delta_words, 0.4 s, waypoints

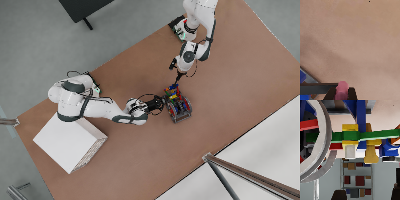R 115 1267 234, 88 30 37, -39 0 92, 0. L 223 1300 436, 0 100 0, 45 0 90, 16. Camera 1466, -1 98 18, 100 1 0

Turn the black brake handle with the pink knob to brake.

L right 10 up 1 near 8 cw 9 close 16
